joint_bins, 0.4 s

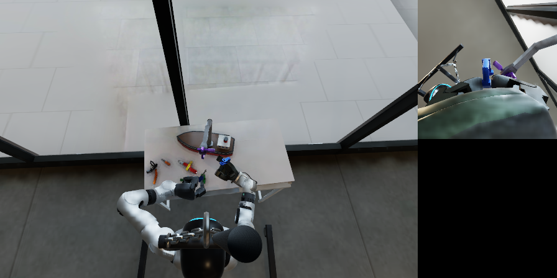R joints -30 -10 -20 26 52 61 51, 306 -89 238, 1 16 99, 79 61 -10, 10, tips -28 78 129, -22 89 127, -57 44 58. L joints -77 63 -118 -16 81 41 55, 255 18 175, 66 -55 -50, -60 -80 8, 16, tips 22 67 120, 22 86 124, 50 34 46. Camera 26 -8 1100, 42 -2 -91, -2 -100 1

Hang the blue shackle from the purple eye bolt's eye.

133 128 122 93 126 130 99 0 128 128 128 128 128 128 128 128 128 147 134 123 144 110 129 135 0 128 128 128 128 128 128 128 128 128
